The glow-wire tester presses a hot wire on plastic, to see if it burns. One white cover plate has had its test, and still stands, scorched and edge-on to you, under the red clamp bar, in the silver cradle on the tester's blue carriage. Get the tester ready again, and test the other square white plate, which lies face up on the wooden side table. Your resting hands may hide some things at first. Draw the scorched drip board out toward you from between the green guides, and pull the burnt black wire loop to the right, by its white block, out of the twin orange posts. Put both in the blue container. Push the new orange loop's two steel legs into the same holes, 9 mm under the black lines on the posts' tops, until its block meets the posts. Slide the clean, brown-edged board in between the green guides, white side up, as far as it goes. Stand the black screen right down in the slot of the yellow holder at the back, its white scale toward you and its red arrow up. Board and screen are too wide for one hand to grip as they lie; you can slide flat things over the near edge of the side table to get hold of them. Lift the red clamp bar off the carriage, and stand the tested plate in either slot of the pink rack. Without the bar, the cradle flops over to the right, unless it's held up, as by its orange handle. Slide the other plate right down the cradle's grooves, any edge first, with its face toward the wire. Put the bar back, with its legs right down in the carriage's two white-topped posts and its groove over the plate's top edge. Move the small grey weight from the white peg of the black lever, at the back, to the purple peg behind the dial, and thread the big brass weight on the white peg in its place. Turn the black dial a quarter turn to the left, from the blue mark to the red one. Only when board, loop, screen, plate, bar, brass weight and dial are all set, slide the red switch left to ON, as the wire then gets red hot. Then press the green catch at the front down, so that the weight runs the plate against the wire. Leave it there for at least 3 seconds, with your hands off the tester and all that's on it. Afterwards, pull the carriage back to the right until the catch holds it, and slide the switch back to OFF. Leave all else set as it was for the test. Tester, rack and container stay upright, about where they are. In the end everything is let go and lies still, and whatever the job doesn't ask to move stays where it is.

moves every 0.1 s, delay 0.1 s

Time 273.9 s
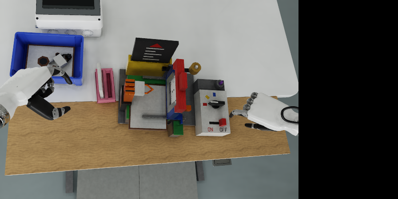C570 R595667291462584461409474533054e663576254 L478641296584554501499499600053e430564219

R507506496502498498500e506506491
R507505496502498498500e507507489
R507505496501499498500
R507505496501498498500
R505504497
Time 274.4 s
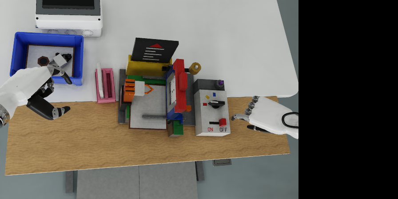C570 R597669290466587463407475528054e665578252 L478641296584554502499499600053e430564219

R504503497
R503502498e504503494
R502502498e503503494
R503502498
R502502499
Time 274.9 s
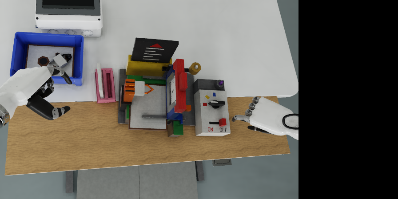C570 R598669289467587463407476527055e666579250 L478641296584554502499499600053e430564219

hold
hold
hold
hold
hold
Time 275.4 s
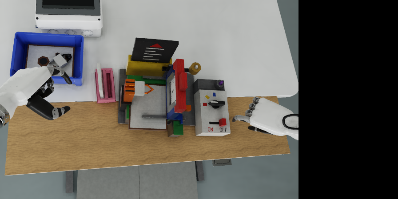C570 R598670289467587463407476527055e666579251 L478641296584554502499499600053e430564219

R500508500
R500516499
R496516498500501501500
R495513498e500517498
R492508498e501514495
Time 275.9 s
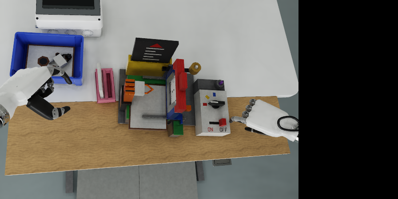C570 R598674290467587464407476528055e665583252 L478641296584554502499499600053e430564219

R491504498
R489501498
R488500499
R488500499
R489499499e500508497
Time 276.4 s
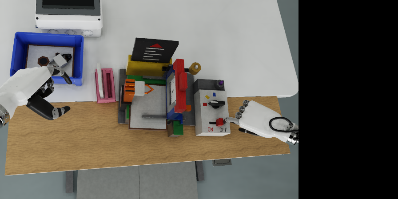C570 R594676289466587464407476528055e664587251 L478641296584554502499499600053e430564219

R490499500e501508495
R492500498
R492500498
R492500498
R494500499
